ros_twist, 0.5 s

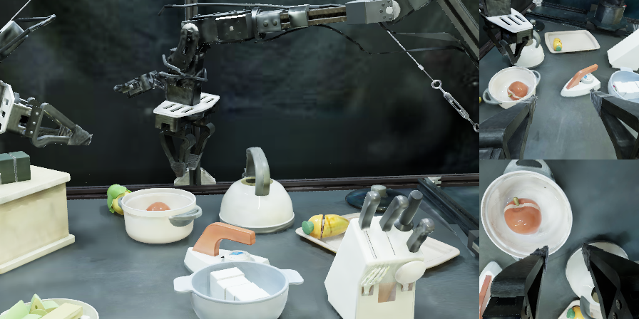R 260 24 102, 7 11 -99, 87 -50 1, 35. L 89 170 200, 27 -90 -33, -94 -32 10, 59. Camera -896 60 436, 96 -10 -27, -11 -99 0

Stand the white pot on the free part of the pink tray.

right_twist: {linear: {x: 0.002, y: 0.003, z: -0.015}, angular: {x: 0.00, y: -0.01, z: -0.01}}
right_gripper: {position: 0.034}
left_twist: {linear: {x: 0.000, y: 0.000, z: 0.000}, angular: {x: 0.00, y: 0.00, z: 0.00}}
left_gripper: {position: 0.059}
